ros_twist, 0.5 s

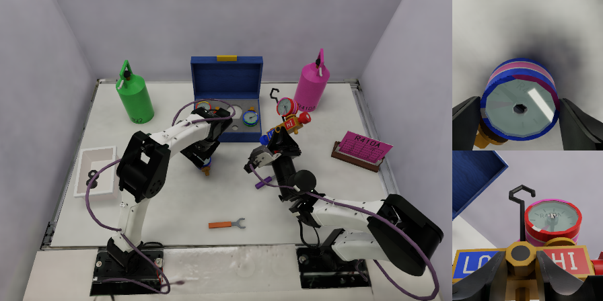R 314 -148 241, 94 24 23, -3 -63 77, 22. L 350 92 39, 23 34 -91, 84 -55 1, 58. Camera -173 20 939, 52 -1 -85, -2 -100 0

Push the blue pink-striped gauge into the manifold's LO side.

right_twist: {linear: {x: 0.000, y: 0.000, z: 0.000}, angular: {x: 0.00, y: 0.00, z: 0.00}}
right_gripper: {position: 0.000}
left_twist: {linear: {x: -0.020, y: 0.012, z: 0.147}, angular: {x: 0.04, y: 0.07, z: 0.00}}
left_gripper: {position: 0.016}
